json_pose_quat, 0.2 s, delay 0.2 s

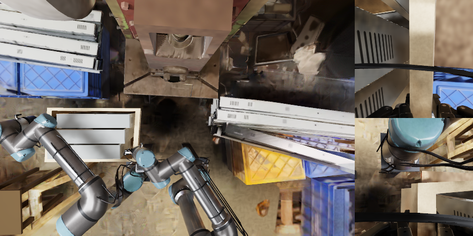R 190 178 383, -9 29 -95, 6 96 29, 36. L 367 624 381, 14 -25 -96, 6 97 -25, 33. Camera 427 1 1539, -5 -5 -100, 1 -100 5
{"right": {"position": [0.190, 0.178, 0.383], "rotation": [0.047, -0.021, -0.988, -0.148], "gripper": 0.036}, "left": {"position": [0.367, 0.624, 0.381], "rotation": [0.073, 0.022, 0.989, -0.126], "gripper": 0.033}}

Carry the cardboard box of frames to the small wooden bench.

{"right": {"position": [0.184, 0.207, 0.362], "rotation": [0.046, -0.025, -0.988, -0.148], "gripper": 0.000}, "left": {"position": [0.362, 0.651, 0.357], "rotation": [0.069, 0.022, 0.989, -0.130], "gripper": 0.000}}
